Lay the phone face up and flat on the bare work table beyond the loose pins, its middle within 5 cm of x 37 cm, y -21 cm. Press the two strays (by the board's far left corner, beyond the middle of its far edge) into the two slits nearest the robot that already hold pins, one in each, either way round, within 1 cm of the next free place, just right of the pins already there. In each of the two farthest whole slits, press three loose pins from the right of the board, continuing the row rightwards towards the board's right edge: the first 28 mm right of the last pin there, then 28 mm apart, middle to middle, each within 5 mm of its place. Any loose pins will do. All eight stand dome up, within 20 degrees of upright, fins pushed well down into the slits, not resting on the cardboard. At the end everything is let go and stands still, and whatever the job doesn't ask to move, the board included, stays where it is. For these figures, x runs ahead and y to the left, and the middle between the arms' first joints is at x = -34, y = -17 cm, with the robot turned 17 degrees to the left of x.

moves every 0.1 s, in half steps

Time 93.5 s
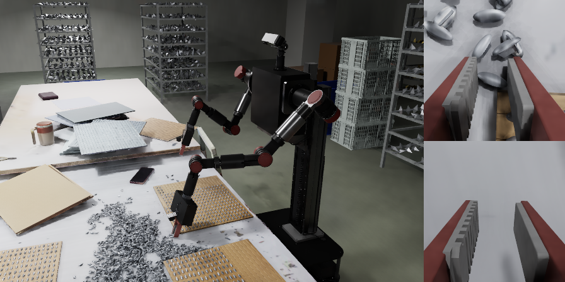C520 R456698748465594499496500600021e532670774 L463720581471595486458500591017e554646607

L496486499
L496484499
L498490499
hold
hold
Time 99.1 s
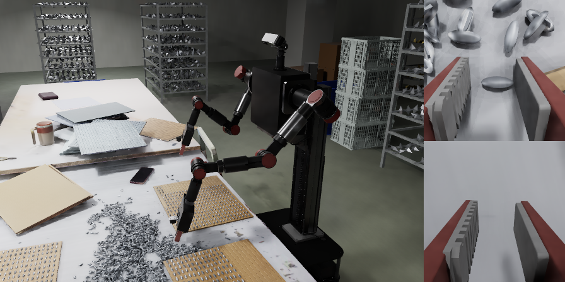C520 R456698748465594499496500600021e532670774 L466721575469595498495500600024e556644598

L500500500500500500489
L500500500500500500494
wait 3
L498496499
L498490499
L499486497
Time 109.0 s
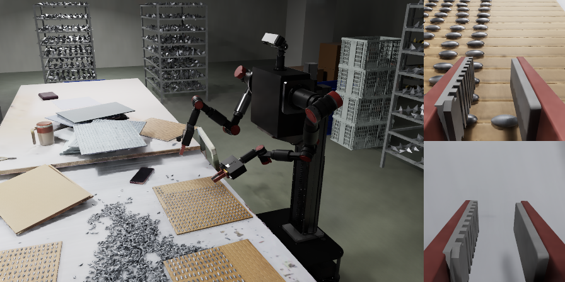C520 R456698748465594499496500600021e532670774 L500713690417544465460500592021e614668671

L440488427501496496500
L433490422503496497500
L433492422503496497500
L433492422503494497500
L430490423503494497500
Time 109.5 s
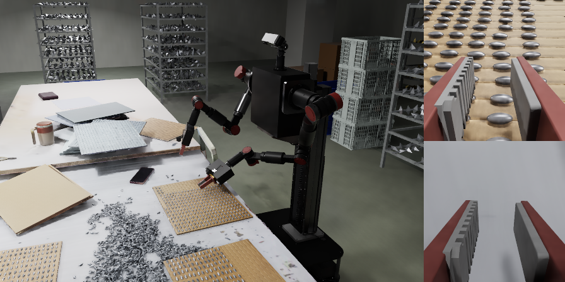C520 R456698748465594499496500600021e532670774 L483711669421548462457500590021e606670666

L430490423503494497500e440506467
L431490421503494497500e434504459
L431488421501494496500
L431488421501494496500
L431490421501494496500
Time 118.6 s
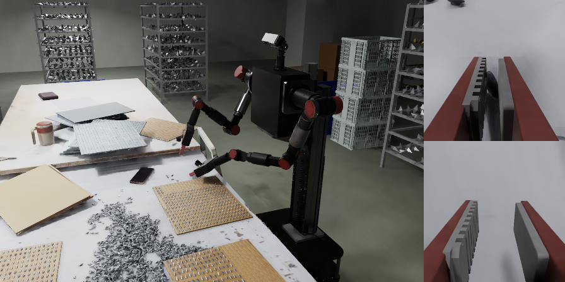C520 R456698748465594499496500600021e532670774 L471718721425555537545501589007e588670655

L500506500
L500506500
hold
L500502500
L500504500
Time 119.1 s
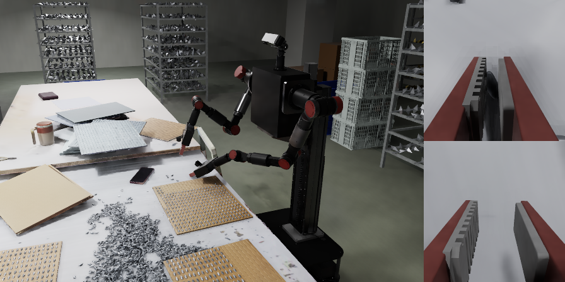C520 R456698748465594499496500600021e532670774 L471719721425555537545501589007e588670655

L500504500
L500504500
hold
L500502500
L500504500
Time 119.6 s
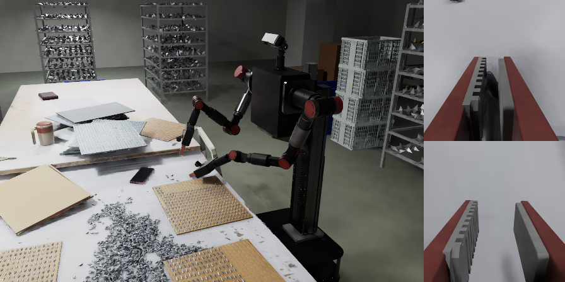C520 R456698748465594499496500600021e532670774 L471720721425555537545501589007e588670655

L500506500
L500500500
L500500500
hold
hold
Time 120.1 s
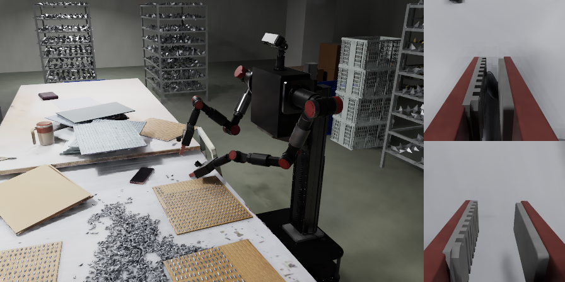C520 R456698748465594499496500600021e532670773 L471720721425554537545501589007e588670656

hold
R508506477502492494506 L500500500500500500514
R517512455503486491506 L500500500500500500514
R518512445505474481500 L503474486500500500508
R519514443508464473500 L505446470
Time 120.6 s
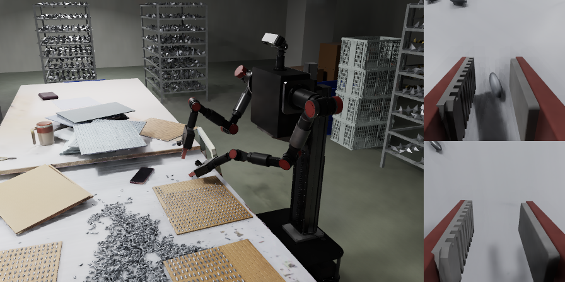C520 R460702740477597499481497598027e528667770 L472717719425555537545500589020e589671653

R517512447508460473500 L513448435501496498500
R518510451508460473500 L518460406499492497500
R515508454510462472500 L520474392498490495500e543522458
R514508456510462472500 L521476391498490495500e544518467
R513508454506456485500 L524478394500488494500
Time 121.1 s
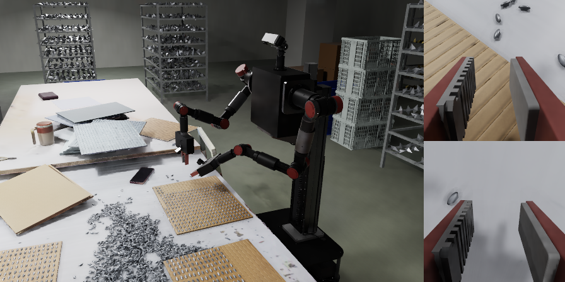C520 R464705727501600503446499584027e516658763 L476706694424557531538500593020e596676641

R513508454501452496500 L523478391500488496500
R514510452500452500500 L521478391498488495500
R516512451500452500500 L521478391498488495500
R520526456500454500500 L519476390498488495500e523506460
R524540464500456500500 L519476390498488495500e521504461
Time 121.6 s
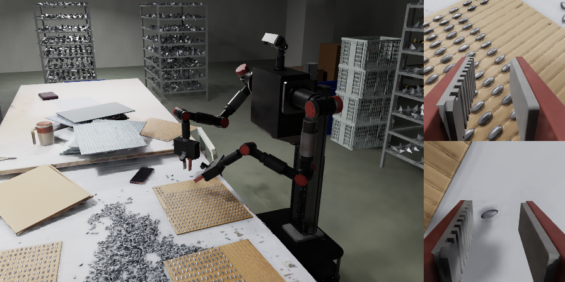C520 R468710715501600504415499552027e515655760 L482700665424561521527500596020e602679628

R520544492500476500500 L520476392499488497500
R515542516 L520478392499490497500
R509524516 L517482413499494497500
R502508505 L512484432499496497500
L506492466
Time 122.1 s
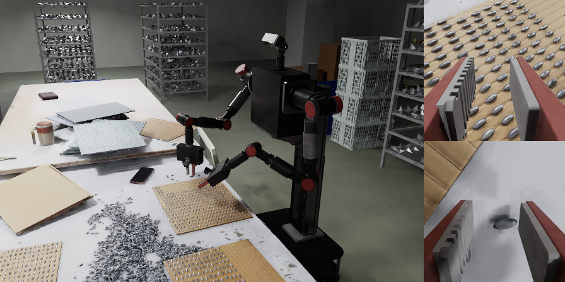C520 R472716716501600504411500546027e519659761 L487696643425564516520499598020e606678617

L502498490
hold
hold
R499502502500494500500
R499504504500490500500
R500506504500488500500
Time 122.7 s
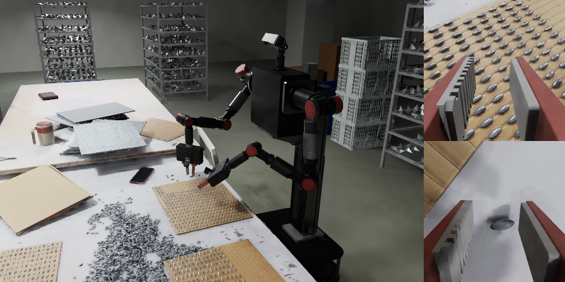C520 R472717716501600504409500541027e519659762 L487696642424563516520500598020e606678616

R500508504500488500500
R499506504500490500500
R499504504500492500500
R500506504500490500500
R501508503500490500500
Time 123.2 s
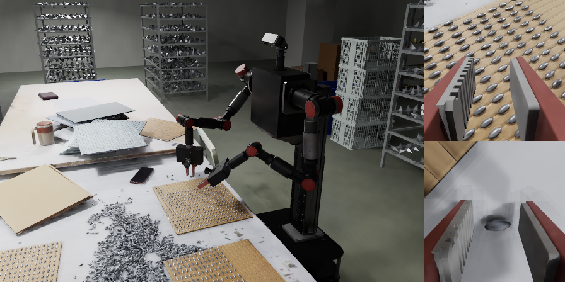C520 R471718717501600504405499532027e518660763 L487696642424563516520500598020e606678616

R501506503501492498500
R500506504501492498500
R499506504500492500500
R499506504500492500500
R499504502
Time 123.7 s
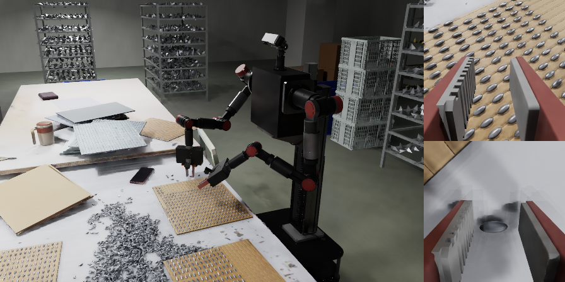C520 R471719718501600504403500526027e518660764 L487696642424563516520500598020e606678616

R500504504500498500500
R500506504500496500500
R501506503
R501504503
hold
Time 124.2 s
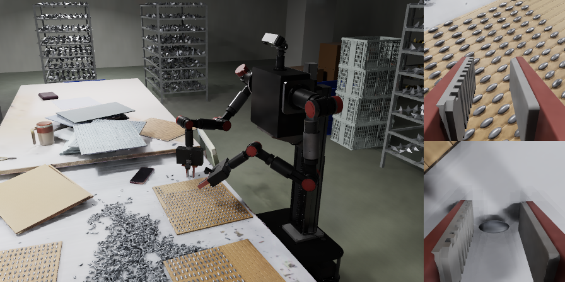C520 R472721719501600504403500524027e518661765 L487696642424563516520500598020e606678616

R499502502
R499504502
R501504503
R501504503
hold
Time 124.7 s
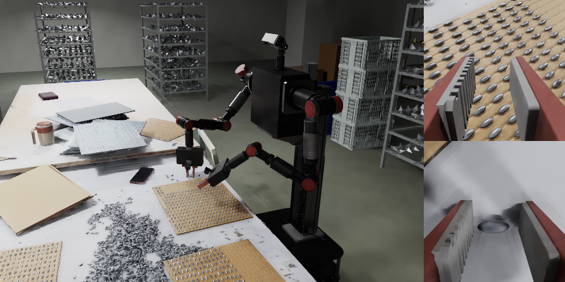C520 R472721719501600504403500524027e519661765 L487696642424563516520500598020e606678616

R501502503
R501504503
R501504503
R500500500
R500500500
R502498501
hold
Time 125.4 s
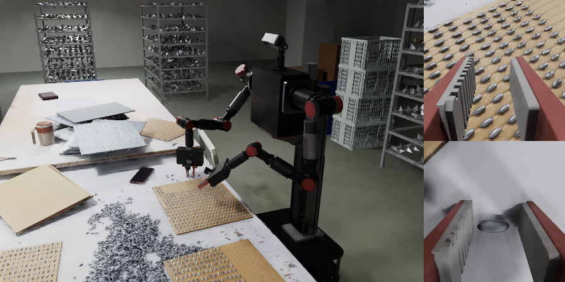C520 R472722719501600504403500524027e519661765 L487696642424563516520500598020e606678616

R500500500500500500488
R500502500500500500488
R500500500500500500494
hold
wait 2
R508478495494506504500
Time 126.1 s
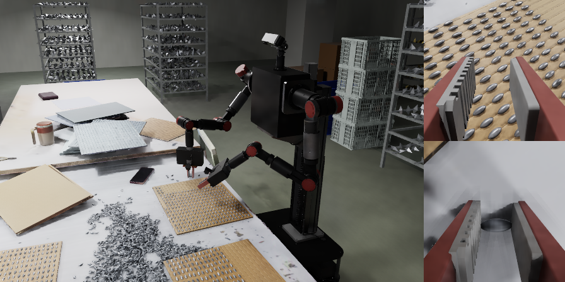C520 R472721719500600503403500524018e521662766 L487696642424563516520500598020e606678616

R516454491490514509500
R534462483482526515500
R548476475473534520500
R554490475473536522500
R549496476473536522500
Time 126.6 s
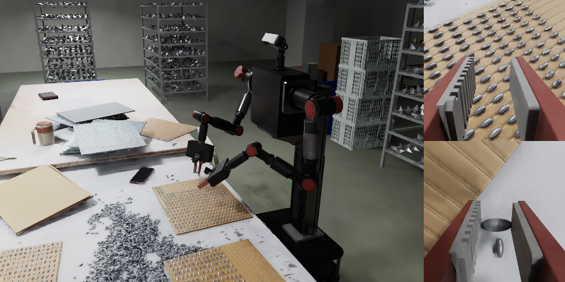C520 R481713714482597485414492551018e540670770 L487696642424563516520500598020e606678616

R547498477473534522500
R546498479473534522500
R548498479472536524500
R549498477475536523500
R549498476475534523500
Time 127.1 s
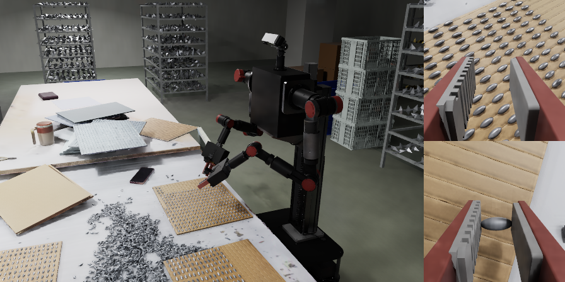C520 R493713708454584473439492579018e569673778 L487696642424563516520500598020e606678616

R549496476472534524500
R558504470473534522500
R563508463475534523500
R554518462487518512500
R542524467
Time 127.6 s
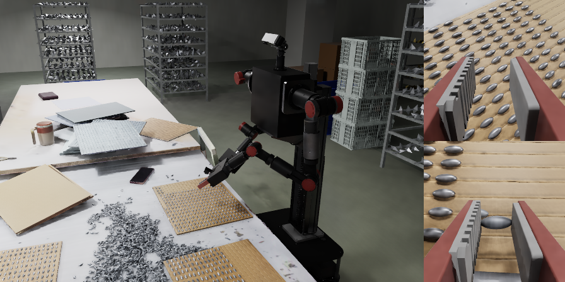C520 R507715699434570472461500592018e589668783 L487696642424563516520500598020e606678616

R520512482
R505502493
hold
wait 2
R501504498
R500506496
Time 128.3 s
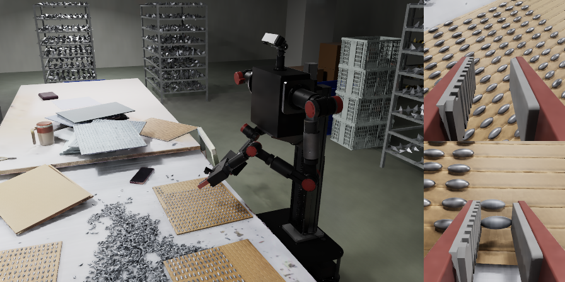C520 R508716697434570472461500592018e589667782 L487696642424563516520500598020e606678616

R500506496
R499506497
R500506500
R500506500
hold
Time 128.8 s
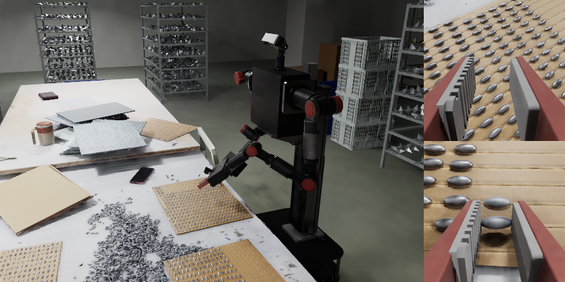C520 R508718697434570472461500592018e589667781 L487696642424563516520500598020e606678616

hold
hold
hold
R502500501
hold
hold
R502502501
R502504501
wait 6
R502500501
R502502501
hold
R500502500
R500504500
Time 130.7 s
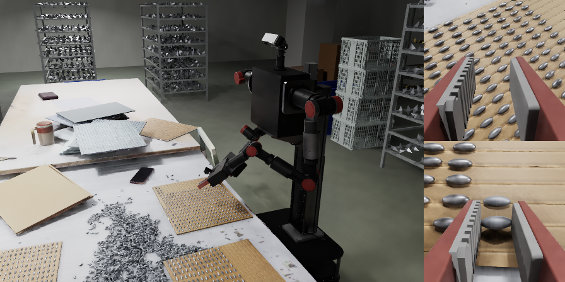C520 R508718697434570472461500592018e589667781 L487696642424563516520500598020e606678616

hold
hold
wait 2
R500500500500500500504
hold
hold
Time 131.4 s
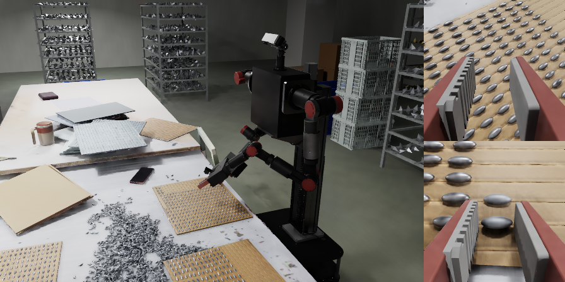C520 R508718697434570472461501592021e589667781 L487696642424563516520500598020e606678616

hold
hold
hold
R502488501
R500488500
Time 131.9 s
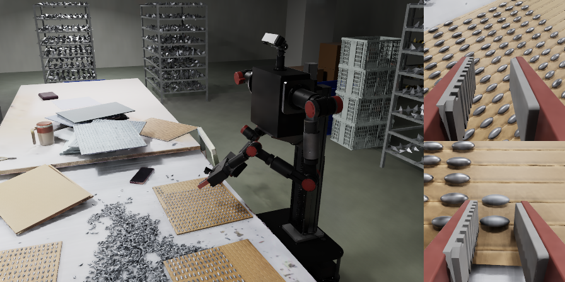C520 R508718697434570472461500592021e589667781 L487696642424563516520500598020e606678616

R500496500
hold
hold
hold
hold
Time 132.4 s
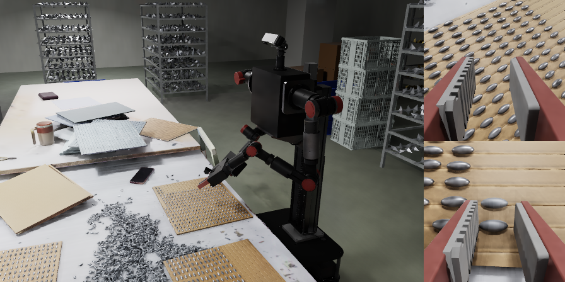C520 R508717697434569472461500592021e589668782 L487696642424563516520500598020e606678616

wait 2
R482490515
R463480531501500498500
R444470548502500494500
R432464556502500494500
R429462559502502494500
